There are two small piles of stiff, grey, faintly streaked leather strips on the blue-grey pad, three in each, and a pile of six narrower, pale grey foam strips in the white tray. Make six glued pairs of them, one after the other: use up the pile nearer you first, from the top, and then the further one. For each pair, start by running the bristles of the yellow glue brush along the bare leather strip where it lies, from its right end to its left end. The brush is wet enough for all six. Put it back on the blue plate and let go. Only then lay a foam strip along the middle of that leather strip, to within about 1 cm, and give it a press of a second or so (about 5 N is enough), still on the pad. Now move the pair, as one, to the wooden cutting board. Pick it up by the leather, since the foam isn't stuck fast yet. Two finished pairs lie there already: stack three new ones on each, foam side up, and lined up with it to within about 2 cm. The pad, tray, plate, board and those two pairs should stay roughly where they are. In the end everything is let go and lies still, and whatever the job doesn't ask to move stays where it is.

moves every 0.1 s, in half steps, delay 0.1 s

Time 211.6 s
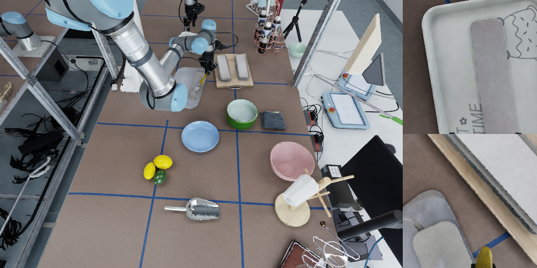C556 R511735531501600500578499438017 L482726643500600500446500416068

R525502609
R525502609
R525502609
R525502609
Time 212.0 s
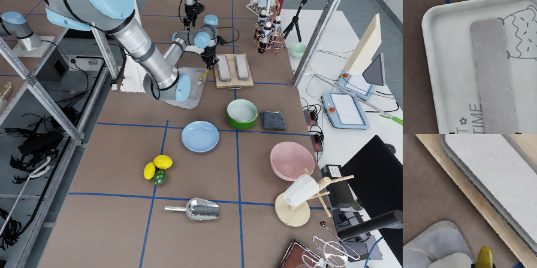C556 R514736544501600499578499438017 L482726643500600500446500416068

R525502609
R527502609
R527502609
R527502609
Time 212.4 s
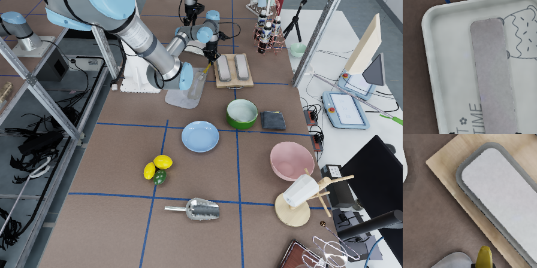C556 R517736556501600499578499438017 L481726643500600500446500416068

R525502607
R522496601
R522492595
R515462555502506500490
